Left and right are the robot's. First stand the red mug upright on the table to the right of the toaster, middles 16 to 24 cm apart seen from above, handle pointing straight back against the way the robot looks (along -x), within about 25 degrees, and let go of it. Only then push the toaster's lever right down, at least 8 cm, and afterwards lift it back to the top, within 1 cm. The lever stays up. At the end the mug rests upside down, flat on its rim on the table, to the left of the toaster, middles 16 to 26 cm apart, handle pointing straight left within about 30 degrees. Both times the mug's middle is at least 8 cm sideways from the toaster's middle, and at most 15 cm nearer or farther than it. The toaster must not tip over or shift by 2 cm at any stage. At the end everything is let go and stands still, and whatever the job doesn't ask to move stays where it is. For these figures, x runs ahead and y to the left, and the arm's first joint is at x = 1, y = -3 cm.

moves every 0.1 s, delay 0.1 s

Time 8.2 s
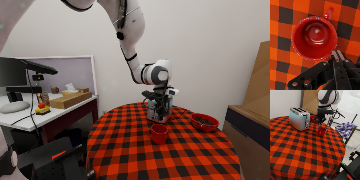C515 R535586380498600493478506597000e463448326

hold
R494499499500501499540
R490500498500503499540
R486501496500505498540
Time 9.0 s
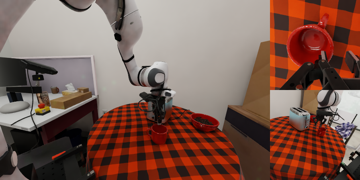C515 R530589380499600494482506598049e462448327

R497508491500502499511
R499509493
R500509494
R500510495
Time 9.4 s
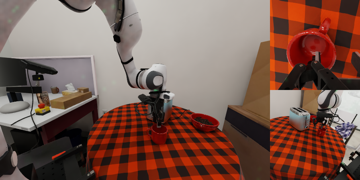C515 R529592379499600494483506598060e462448328

R500511495
R500511495
R501511496
R501508496
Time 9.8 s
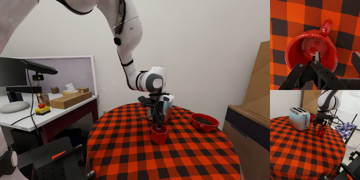C515 R529595379499600494483506598060e463450328

R502505496
R502502497
R502501497
R502500497
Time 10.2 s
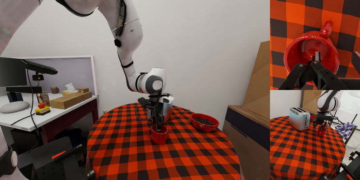C515 R529596379499600494483506598060e464450329

R502500497
R502500497
hold
hold
hold
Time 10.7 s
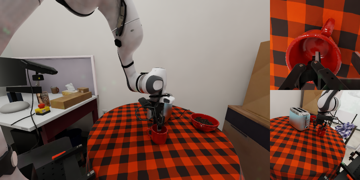C515 R530596378500600494484506599060e464450329

hold
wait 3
R499500501500500500460
R499500501500500500460
R499500501500500500460
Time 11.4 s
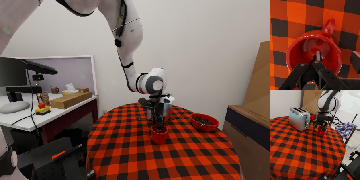C515 R530596378500600494484506599052e464450329

R499500501500500500460
R500500500500500500463
R500500500500500500473
R500500500500500500482
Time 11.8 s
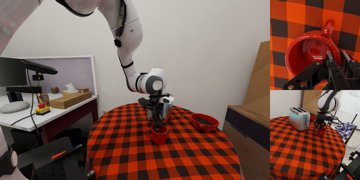C515 R529596378500600494484506599014e463450329

R500500500500500500490
R500500500500500500490
R500500500500500500490
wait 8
R501478500500496500490
R501456500500491500490
R506456502500483500490
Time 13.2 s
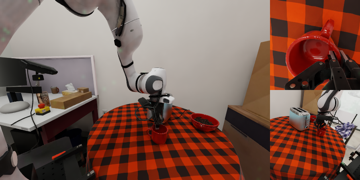C515 R530595378500600494483506598010e463450329

R508462501499477500490
R511478501498473501491
R514492501498471501491
R519498503498470501491
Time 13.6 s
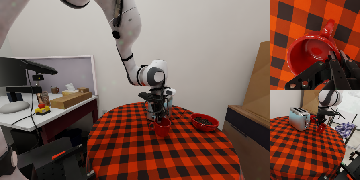C515 R533586380503600495461505592009e461446326

R523501505498469501491
R526501508498469501491
R528501510498469501491
R528499510498469501491
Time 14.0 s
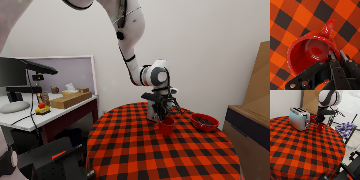C515 R538586382505600496435506576009e464448325

R527497510498470501491
R526497509499470501491
R525498509499470501491
R519508506499477501491
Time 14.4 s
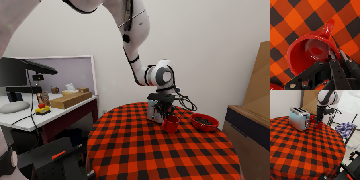C515 R543586384506600497418506557009e468451325

R514515503498484501491
R510520502498489501491
R508519502499492501491
R509515503499494500491
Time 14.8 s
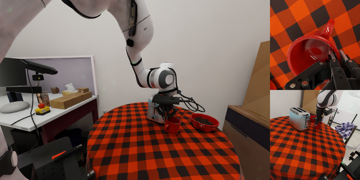C515 R545590385505600497411506545009e471455325

R510511503500495499491
R510508503500495499491
R510507503501495499491
R510507503501496499491
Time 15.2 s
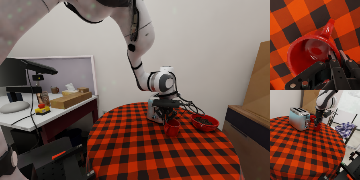C515 R545595385505600496409506542009e472458326

R510507503501496499491
R509507502500496499491
R509507502500496500491
R509506502500497500491
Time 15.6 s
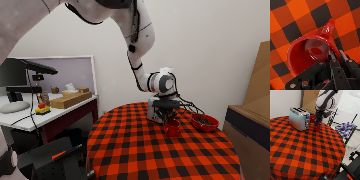C515 R546595385505600497409506541009e472458327

R508506501
R508506501
R508506501
R507506500
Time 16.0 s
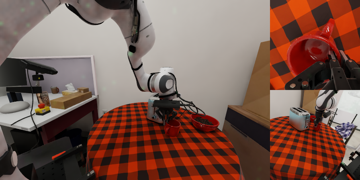C515 R546595386505600497409506540009e473459327

R506506499
R505505499
R504505498
R503504498
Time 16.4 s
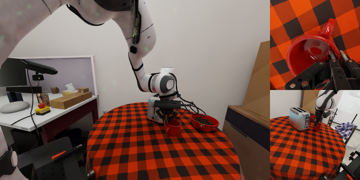C515 R547596386506600497408506539010e474460326

R501504497
R501503497
R500503497
R500503497
R500503497499500500540
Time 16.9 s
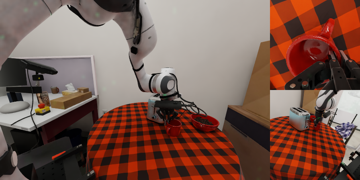C515 R548596386506600497408506539010e474460326

R500503497499500500540
R498479498500500500540
R498453500501501500540
R487436513507504497540
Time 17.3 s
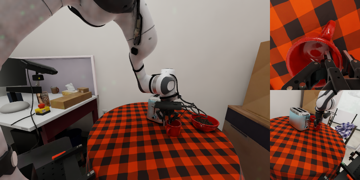C515 R548596386506600497408506539027e474460326

R474427524513508496540
R460435527516510496539
R453447525516511496529
R451457521515512496520
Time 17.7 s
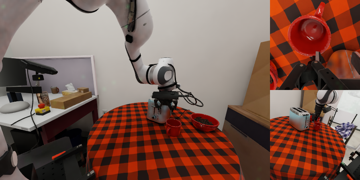C515 R545579396511599511411505545069e468450322

R462470511511510497511
R462471510511509497500
R462470513512510497500
R460468515512510497500
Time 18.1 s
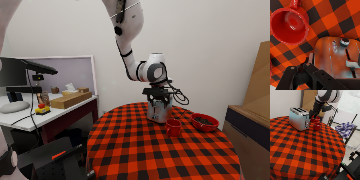C515 R537574402515597520414503551080e463444321

R465472510509508498500
R476486505506506498500
R487498501503505499500
R494506499502504499500
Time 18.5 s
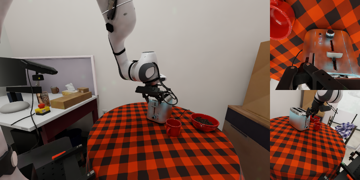C515 R530570407518595527416500555080e459441321

R497509500501504500500
R499509502501504499500
R500507504501503499500
R501504505501503499500
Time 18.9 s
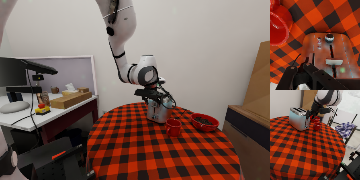C515 R529575407518595527417500556080e461443322

R502502506502503499500
R502501505502503499500
R502501505501503499500
R502499504501503499500
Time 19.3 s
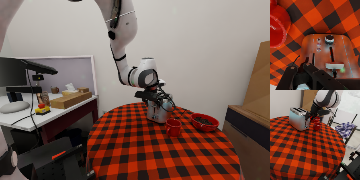C515 R529578408518594527417499556080e462445324

R502497504501503499500
R501494503501503499500
R500493503501502499500
R500492502501502498500
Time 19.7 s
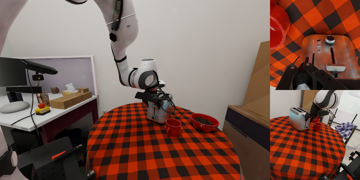C515 R530579408518594527417499556080e463446324

R500492502
R499493501
R498494500
R498494498
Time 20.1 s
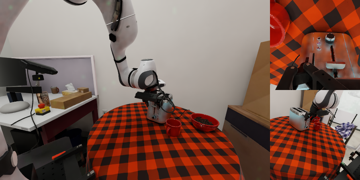C515 R530579409520594528418500557080e462446325

R498495497
R498497496
R497499496
R497500496
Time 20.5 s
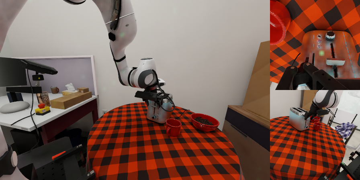C515 R530577409520594528418501558080e461445325

R497501498
R498501499
hold
hold
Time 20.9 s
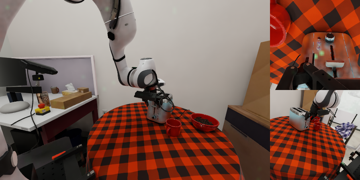C515 R530577408520594528418500558080e461445325

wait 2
R501500502
R502500502
R502500502
R502500502
R502500502
R502500502
R502500502
R502500502
R501501502
R501501501
R501502501
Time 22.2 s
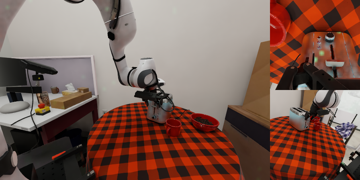C515 R530577409520594528418500558080e461445325

R500502501
R500502501
R500502501
R500502501
R500502501
R500502501
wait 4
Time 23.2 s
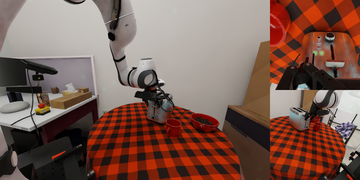C515 R530578409520594528418500558080e461445325

hold
R500500499500501501460
R500501499500502501460
R500501499500502501460
R500501499500501501460
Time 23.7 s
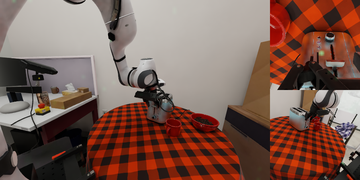C515 R530578409520594528419500558061e461445325

R500501499500501501460
R500500499500501501460
R500500500500501500463
R500500500500501500467
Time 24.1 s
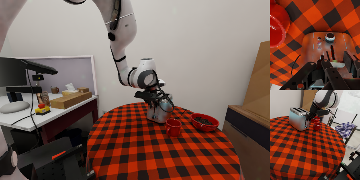C515 R530578409520594528419500558033e461446325

R501515501500501500467
R502530502500501500467
R502540503
R502538503
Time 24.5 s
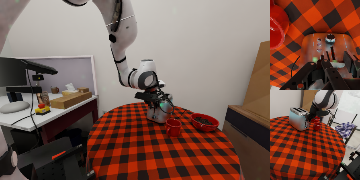C515 R530581409519594528419499559033e462447326

R502536502
R502531502
R502527501
R502523501
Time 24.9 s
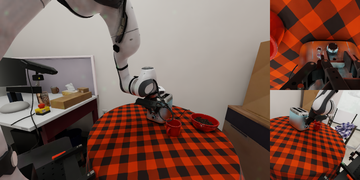C515 R530591410518594528419498559033e466454330

R501520501
R501517500
R501515500
R501513500
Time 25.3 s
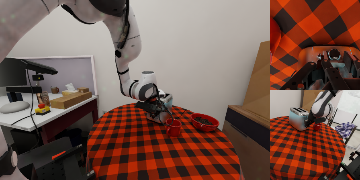C515 R531596410518594528419498559033e468458332

R501513500
R501513500
R501510500
R501507499
